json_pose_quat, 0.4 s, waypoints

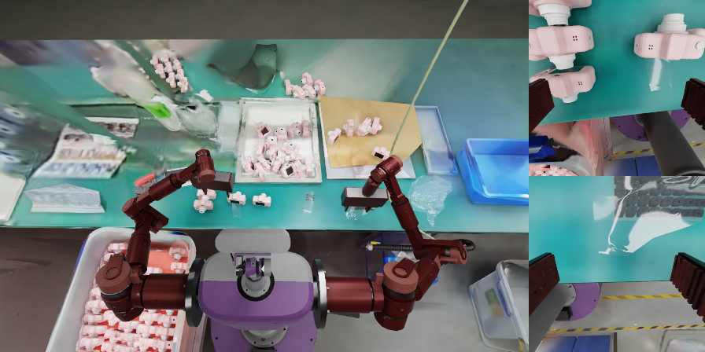R 387 -401 91, 0 0 -100, -3 -100 0, 81. L 437 195 131, 0 -1 -100, -13 -99 1, 92. Camera -113 -39 1284, 48 3 -88, 2 -100 -2
{"right": {"position": [0.387, -0.401, 0.091], "rotation": [0.001, 1.000, -0.014, 0.001], "gripper": 0.081}, "left": {"position": [0.437, 0.195, 0.131], "rotation": [0.004, 0.998, -0.063, 0.000], "gripper": 0.092}}

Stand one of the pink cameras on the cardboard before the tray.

{"right": {"position": [0.530, -0.371, 0.115], "rotation": [0.038, 0.992, -0.081, 0.085], "gripper": 0.079}, "left": {"position": [0.436, 0.193, 0.131], "rotation": [0.004, 0.998, -0.064, 0.000]}}
